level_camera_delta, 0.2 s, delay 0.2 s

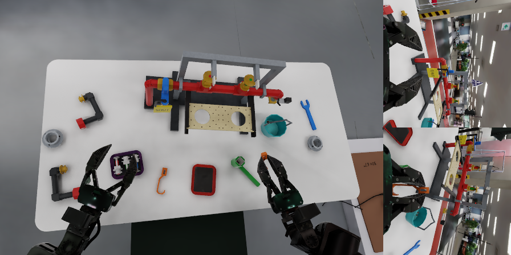R 360 717 95, -25 27 93, 95 -14 29, 16. L -86 670 107, 36 10 93, 93 1 -37, 65. Camera 850, 16 95 25, 99 -16 0

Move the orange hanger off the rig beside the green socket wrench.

R531558506455494491484 L500500500500500500501
